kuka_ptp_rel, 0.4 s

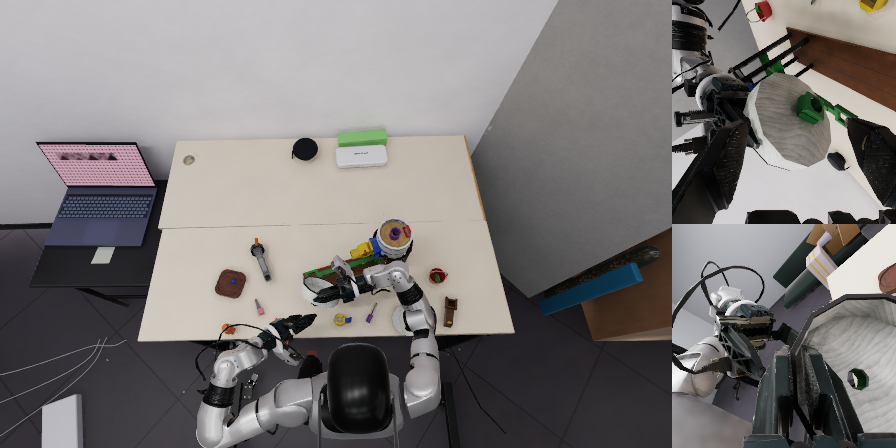R joints -72 -21 19 15 96 76 19, 232 95 237, -26 96 -11, 67 9 -74, 9. L joints 32 69 54 -39 17 -52 -27, 189 128 209, 53 -73 -44, 14 58 -80, 70. Camera 20 39 1116, 44 0 -90, -2 -100 -1

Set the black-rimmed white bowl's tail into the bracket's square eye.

R: PTP_REL {A1 -7.44, A2 1.74, A3 5.05, A4 -0.93, A5 -7.40, A6 -0.83, A7 -4.17}
R: GRIP(0.0)
L: PTP_REL {A1 2.68, A2 -0.02, A3 -8.00, A4 5.72, A5 -4.67, A6 1.92, A7 2.09}
L: GRIP(70.1)
